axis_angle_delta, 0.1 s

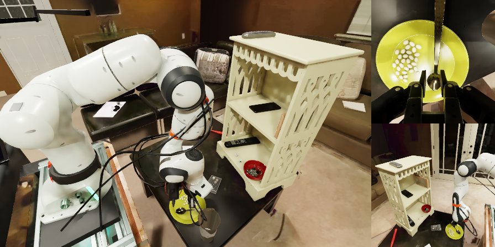R 356 -85 74, -3 3 -100, -47 -88 -1, 25. Camera 101 -499 915, 40 70 -59, 86 -51 -2

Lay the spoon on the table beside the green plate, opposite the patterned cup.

position: 0.3 -1.1 -1.1; rotation: -0.71 -0.53 -0.45 3.0; gripper: 2.5
